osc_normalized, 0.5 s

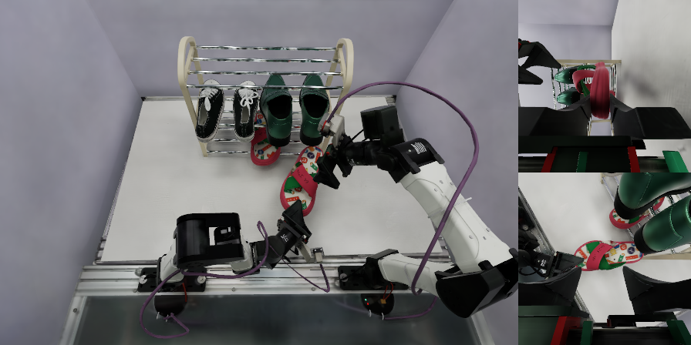R 260 -135 247, 36 68 -64, 88 -47 0, 88. L 192 -83 107, 72 -69 -4, -5 1 -100, 30. Camera -115 41 855, 50 0 -86, -1 -100 0

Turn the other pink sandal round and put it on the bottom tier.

[0.001, -0.319, -0.049, 0.010, 0.012, -0.002, -1.00, -0.018, -0.080, -0.002, -0.011, -0.050, 0.225, 1.00]
